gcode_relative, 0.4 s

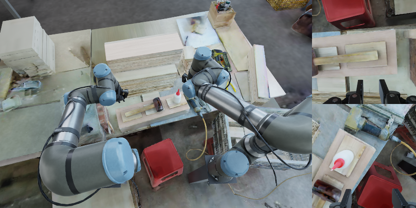R 456 -182 368, 0 0 -100, -69 -72 0, 60. L 411 257 335, 2 -10 -99, -19 98 -10, 26. Camera -111 49 1242, 47 -1 -88, -3 -100 0

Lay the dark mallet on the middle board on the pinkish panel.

T1 G91 G1 X-0.1 Y-15.6 Z4.9 A0.0 B0.0 C1.7 S60.2
T2 G91 G1 X0.0 Y0.0 Z0.0 A0.0 B0.0 C0.0 S25.3
